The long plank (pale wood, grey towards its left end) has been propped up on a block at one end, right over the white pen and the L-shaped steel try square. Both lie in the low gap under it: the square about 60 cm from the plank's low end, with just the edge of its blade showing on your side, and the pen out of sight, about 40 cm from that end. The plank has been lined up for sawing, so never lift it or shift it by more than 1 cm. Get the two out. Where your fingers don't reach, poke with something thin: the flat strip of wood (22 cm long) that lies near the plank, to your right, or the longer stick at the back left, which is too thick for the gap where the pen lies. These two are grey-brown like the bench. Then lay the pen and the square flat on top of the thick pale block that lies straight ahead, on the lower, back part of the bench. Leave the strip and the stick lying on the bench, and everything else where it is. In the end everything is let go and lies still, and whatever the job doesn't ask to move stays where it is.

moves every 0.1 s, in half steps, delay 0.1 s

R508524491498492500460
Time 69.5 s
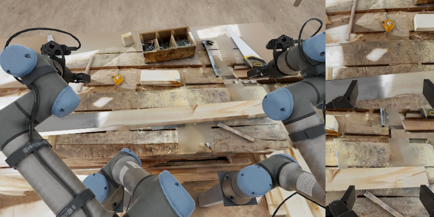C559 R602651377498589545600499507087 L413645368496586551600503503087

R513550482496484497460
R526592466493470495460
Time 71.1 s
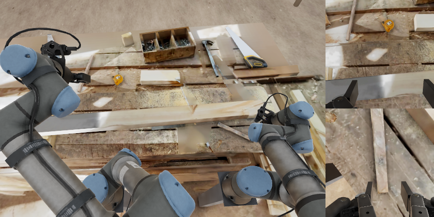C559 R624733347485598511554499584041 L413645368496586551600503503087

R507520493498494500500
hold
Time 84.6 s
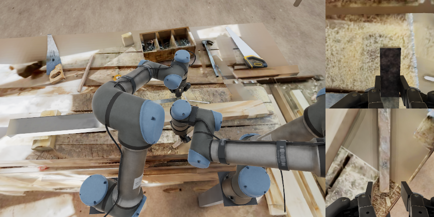C559 R523727340507600504559500419041 L524735415500600500599500513027

R542498586499528504500 L479502596500508500490
R548496608499532504500 L475504618500510500490
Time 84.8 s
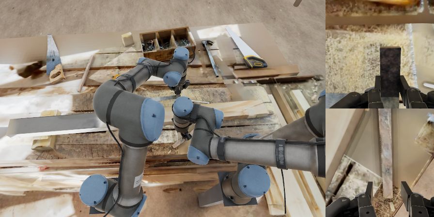C559 R525727345507600504554500416041 L523734421500600500599500512027

R559496626499540504500 L470504639500510500490
R559496630499540504500 L470506639498510500490
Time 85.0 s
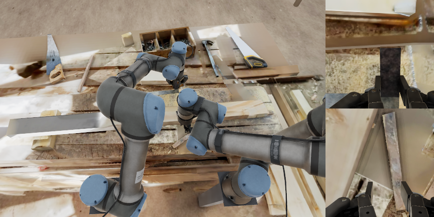C559 R530727356506600503544500410041 L520734432500600501600500508027

R563498631499542506500 L470506639498510502490
R561498630499540506500 L472504637498510500490
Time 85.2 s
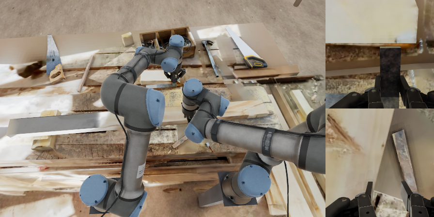C559 R536727367505600502532501405041 L518734445500600500600500505027

R563496631499540506500 L477506612500508500490
R561496630499540504500 L481506588500506500490
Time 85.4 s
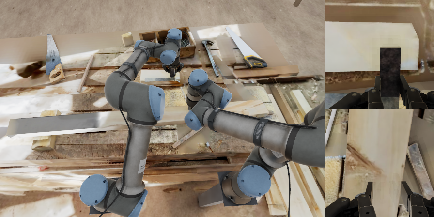C559 R541727379503600501520501402041 L515734457500600500600500502027

R558500622499538504500 L491508541
R553506613499534504500 L495508517
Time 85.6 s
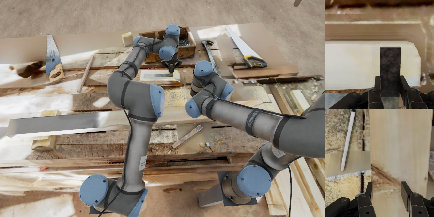C559 R547726391502600501508501400041 L514734464500600501600500501027

R545528591497528504500 L498510498
R539546580500524502500
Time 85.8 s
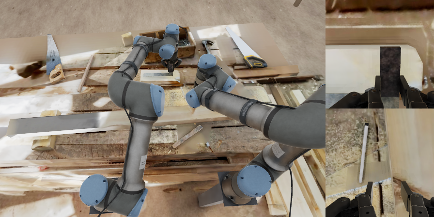C559 R551726398501600501499501400041 L513734465500600500600500500027

R527562555500518502500
R521560542500512502500 L500504500
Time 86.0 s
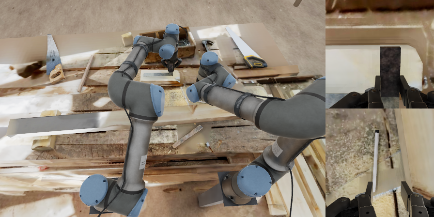C559 R555732407501600500490500400041 L513734465500600500600500500027

R510540522500506502500 L500504500
R505518509
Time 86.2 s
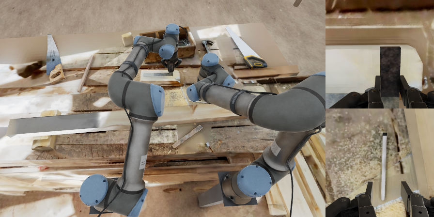C559 R557737410500600500487500401041 L513734465500600500600500500027

hold
hold
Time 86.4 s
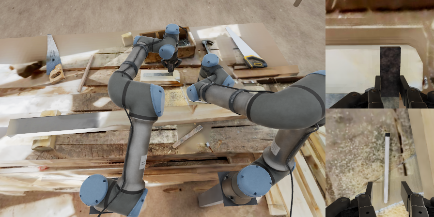C559 R557738411500600500486500401041 L513734465500600500600500500027

hold
hold
R498522500500502500482 L501522496
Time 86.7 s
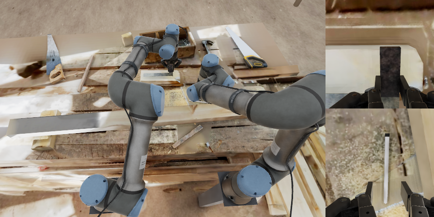C559 R557738411500600500486500401041 L513735465500600500600500500027

R498544498500504500482 L501542494
R498558498500504500483 L499548494
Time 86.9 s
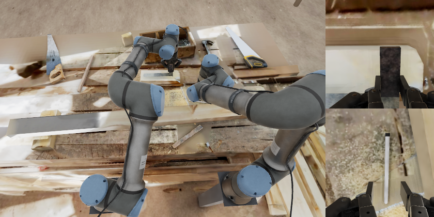C559 R557738411500600500486500401040 L513735465500600500600500500027

R500554498 L501534496
R500538500 L500516498500500500523
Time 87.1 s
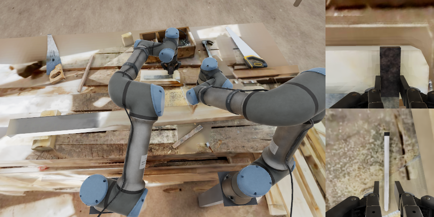C559 R557745411500600500484500401023 L513740465500600500600500500027

R500526500 L500508498500500500523
R500510500498500500476 L500502498498500500523
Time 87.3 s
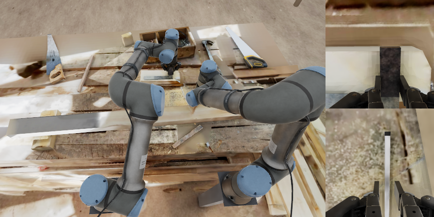C559 R557748411500600500484500401023 L513742465500600500600500500030

R500506500498500500476 L500502498498500500517
R500502500498500500478 L500476498
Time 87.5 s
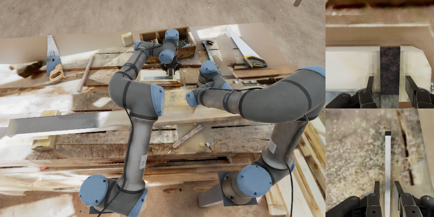C559 R557749411500600500484500401014 L513742465500600500600500500048

R500502500500500500493 L500452498
R497474506500500500493 L487430494
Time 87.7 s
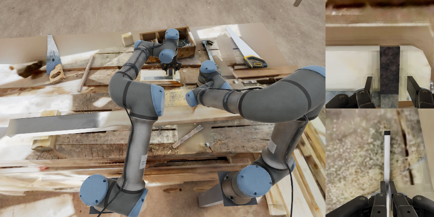C559 R556749411500600500484500401006 L513740464500600499600500500050

R494446509500500500493 L475426490
R491422515 L456438482
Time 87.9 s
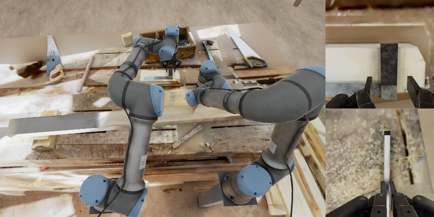C559 R556749411500600500484500401006 L513736464500600499600500500050

R491422517 L449450477
R492450511 L462472483
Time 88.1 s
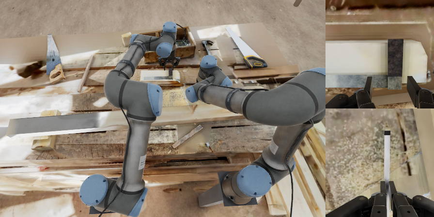C559 R556742412500600500484500401006 L510730463500600500600500500050

R497478506 L483484493
hold
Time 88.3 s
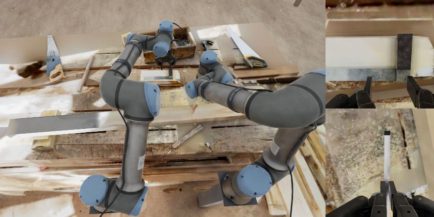C559 R555735413500600500484500401006 L505727461500600499600500500050

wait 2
R479498517 L480492488
R458498531500498500493 L457488478
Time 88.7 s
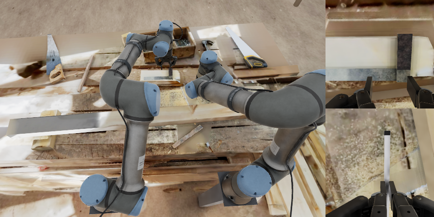C559 R555735413500600500484500401006 L505727461500600499600500500050

R421498559500494498493 L418480459
R404500573500492498493 L397476452
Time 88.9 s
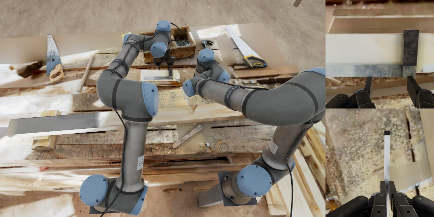C559 R552735416499600500484500401006 L502726459500600499600500500050

R385500588500492500493 L378470442
R385502588498492500493 L378470442
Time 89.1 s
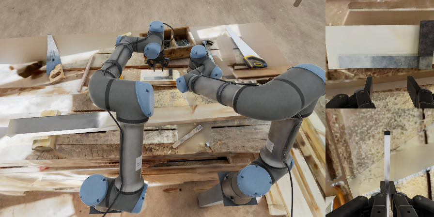C559 R541735424500600500488500401006 L490723454500600499600500500050

R381502589498492500493 L374468440
R383502589498492500493 L374468440
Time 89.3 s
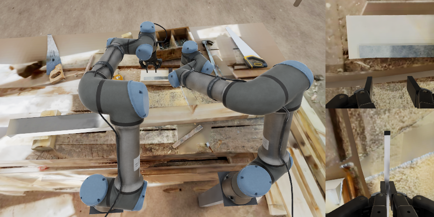C559 R530735432500600500490500401006 L479720449500600499600500500050

R385502590500492500493 L374470440
R383500589500492500493 L376470440
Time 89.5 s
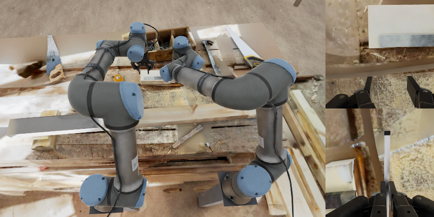C559 R522735439500600500492500400006 L470718444500600499600500500050

R381502587500492498493 L376470442
R383500587500492500493 L376470442
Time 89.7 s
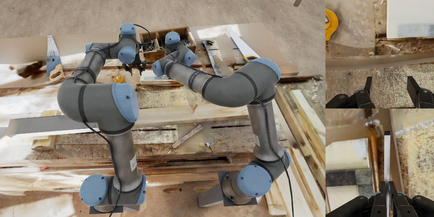C559 R509734449500600500495500400006 L456715438500600499600500500050

R390502582500492500493 L376472442
R399502578500492500493 L380472443
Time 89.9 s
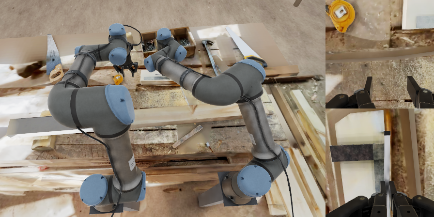C559 R499734457500600500497500400006 L445712432500600500600500500050

R425512556498494498493 L403476453
R446520539 L423482462
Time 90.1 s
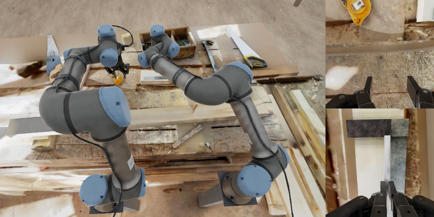C559 R490734464500600500499500400006 L434709427500600500600500500050

R477540516 L463492479
R486554508 L483498491
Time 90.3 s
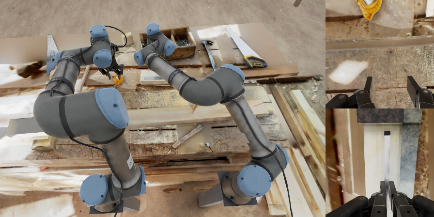C559 R486735467500600500500500400006 L429708425500600500600500500050

R498552500
R500538500
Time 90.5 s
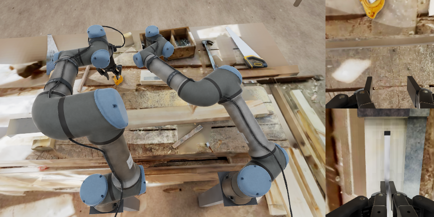C559 R485740468500600500500500400006 L427707424500600500600500500050

R500518500
R500510500
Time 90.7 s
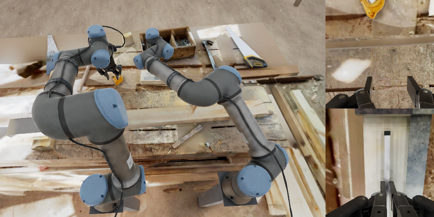C559 R485743467500600500500500400006 L427707424500600500600500500050

hold
hold
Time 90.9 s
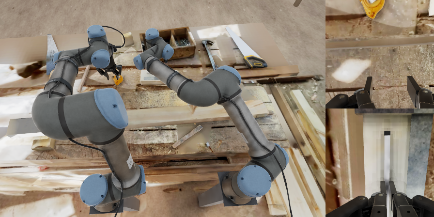C559 R485744468500600500500500400006 L427707424500600500600500500050

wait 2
R500502500500500500517
R500502500500500500517
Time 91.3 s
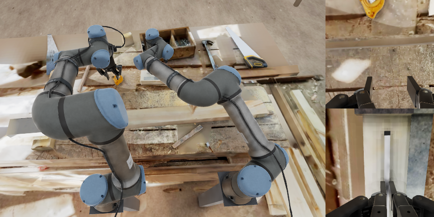C559 R485744468500600500500500400006 L427708424500600500600500500050

R500502500500500500517
R500502500500500500507
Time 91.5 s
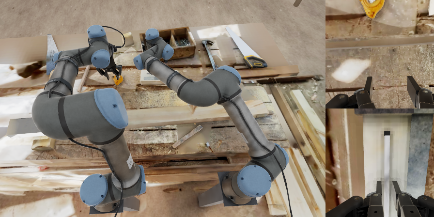C559 R485744468500600500500500400020 L427708424500600500600500500050

R500476500
R500450500
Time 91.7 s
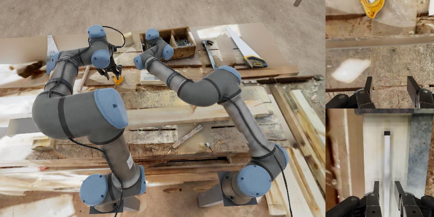C559 R485744468500600500500500400023 L427708424500600500600500500050

R509428495500500500536
R519420493502500500536
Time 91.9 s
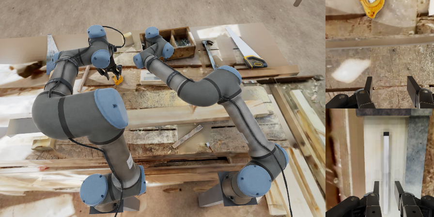C559 R485740467501600499500499400024 L427708424500600500600500500050

R550430480500498500535
R576440473500500500522
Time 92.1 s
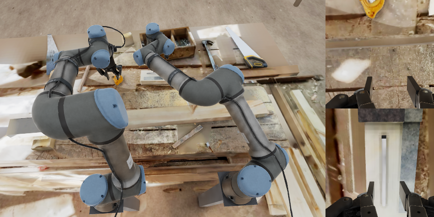C559 R487733467500600500501500400043 L427708424500600500600500500050

R605444459500500502511
R615440457
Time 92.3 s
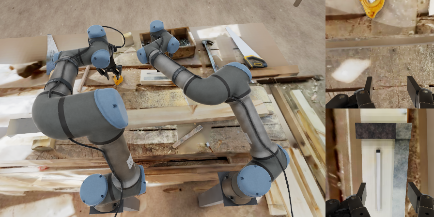C559 R495729464501600499501499400060 L427708424500600500600500500050

R622438452
R617438455
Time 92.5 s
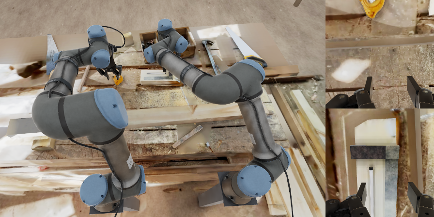C559 R505724459500600499501499400059 L427708424500600500600500500050

R596448462
R576460471
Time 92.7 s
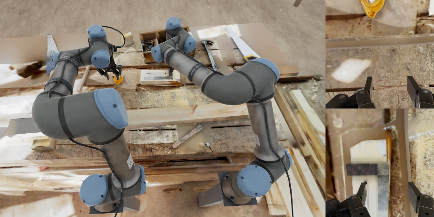C559 R516719455500600499501499400059 L427708424500600500600500500050

R539478486
R517486495
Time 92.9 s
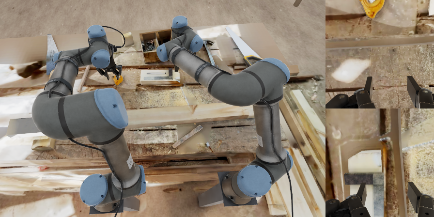C559 R522716453500600500501500400059 L427708424500600500600500500050

R500494502
R500496500
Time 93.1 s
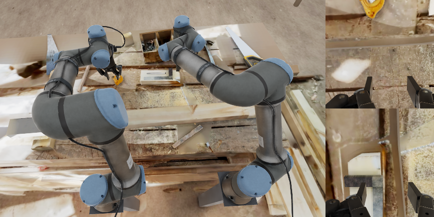C559 R523716453500600500501500400059 L427708424500600500600500500050

R500496500
R500496500
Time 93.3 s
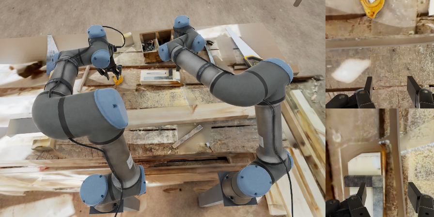C559 R523716453500600500501500400059 L427708424500600500600500500050

R500496500
R500496500
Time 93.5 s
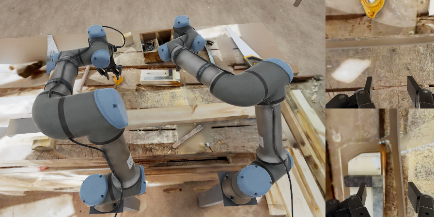C559 R523716453500600500501500400059 L427708424500600500600500500050

R500496500
hold
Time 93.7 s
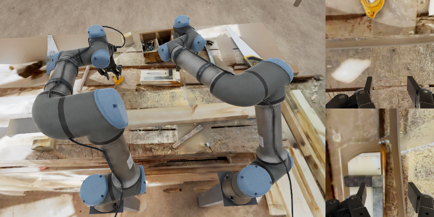C559 R523716453500600500501500400059 L427708424500600500600500500050

hold
hold
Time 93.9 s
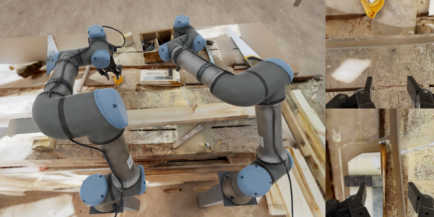C559 R523715453500600500501500400059 L427708424500600500600500500050

hold
hold
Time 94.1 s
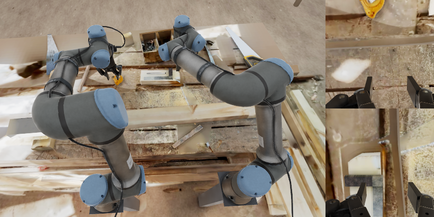C559 R523715453500600500501500400059 L427708424500600500600500500050

done
